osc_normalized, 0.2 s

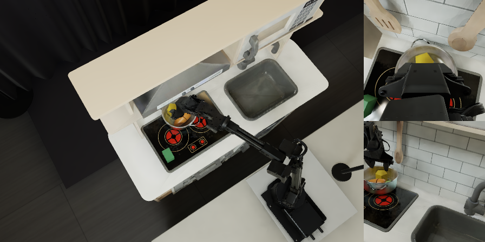R 440 164 87, 50 14 -85, 24 -97 -2, 38. Camera 169 348 953, 25 -18 -95, -58 -82 1

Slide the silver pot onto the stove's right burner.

[-0.008, 0.163, 0.004, -0.037, 0.119, -0.058, 0.01]
